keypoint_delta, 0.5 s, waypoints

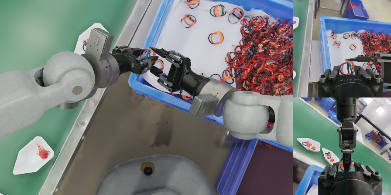R 9 829 244, -69 43 58, 28 -58 76, 41. L 9 839 253, 54 75 39, 79 -30 -53, 39. Camera 1055, 0 99 16, 100 0 0

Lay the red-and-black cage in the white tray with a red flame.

R499500500495512485506489515 L500501500469512520530489479
